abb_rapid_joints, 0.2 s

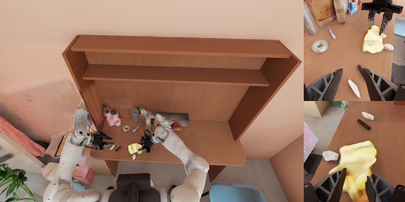R joints -38 -60 27 -74 16 16 64, 443 15 33, -8 69 -72, 99 12 1, 26. L joints 63 -40 -71 -81 -11 20 -76, 467 229 97, 23 -71 -67, -95 -31 0, 36. Camera -119 -59 1170, 68 -2 -73, -2 -100 1
T_ROB_R: MoveAbsJ [-37.9,-59.6,27.3,-73.7,15.8,16.4,63.8], vmax, fine, tool0;
T_ROB_R: g_MoveTo 25.6;
T_ROB_L: MoveAbsJ [62.8,-40.1,-71.4,-80.9,-10.9,19.6,-76.3], vmax, fine, tool0;
T_ROB_L: g_MoveTo 35.7;

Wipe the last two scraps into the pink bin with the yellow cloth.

T_ROB_R: MoveAbsJ [-41.0,-55.8,27.8,-80.9,16.4,18.8,61.9], vmax, fine, tool0;
T_ROB_R: g_MoveTo 0.0;
T_ROB_L: g_MoveTo 35.1;
